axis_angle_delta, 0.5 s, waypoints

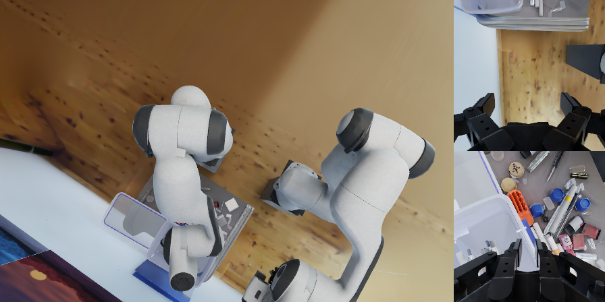R 365 -105 131, -17 -25 -95, -90 44 4, 18. L 340 224 318, 4 1 -100, -100 4 -4, 85. Camera 139 -35 1259, -14 -8 -99, -49 87 0

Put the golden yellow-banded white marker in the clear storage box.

right position: -6.3 -0.3 -2.7; rotation: 0.27 -0.33 -0.91 27.8; gripper: 1.8
